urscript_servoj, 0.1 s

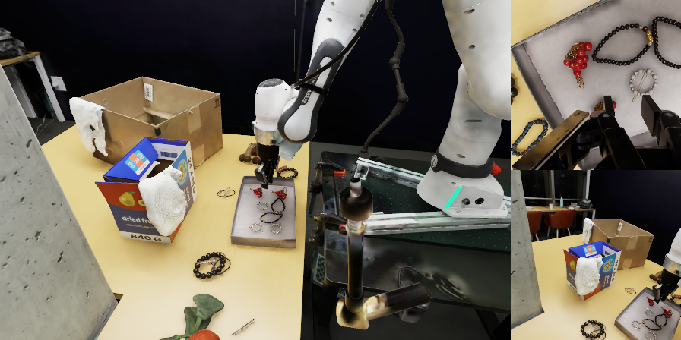R joints -3 33 1 -129 -3 162 16, 526 -20 89, 0 0 -100, 28 96 0, 33. Camera 404 752 683, 17 -80 -57, -98 -21 0
servoj([-0.0561, 0.5683, 0.0088, -2.2568, -0.0487, 2.8337, 0.2855])
rq_move(160)

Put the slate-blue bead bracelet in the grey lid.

servoj([-0.0918, 0.5831, -0.0297, -2.1924, 0.0286, 2.7776, 0.3894])
rq_move(117)
